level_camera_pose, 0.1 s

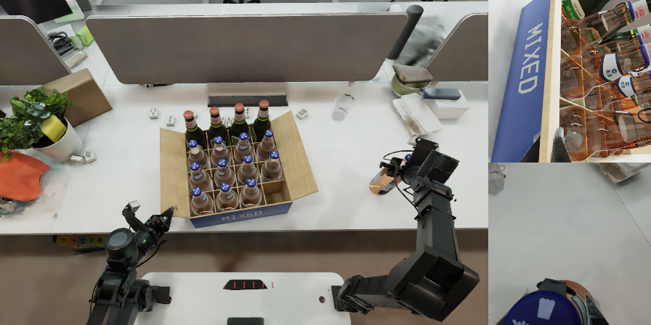R 508 723 390, 23 68 70, 94 1 -33, 42. L -224 742 242, 40 37 84, 56 -82 9, 4. Camera 896, 0 87 48, 100 0 0
R627681347523568570594501467042 L444685311540537584556418509004

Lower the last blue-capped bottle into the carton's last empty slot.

R622663349523560576596499472000 L444685311540537584556418509000
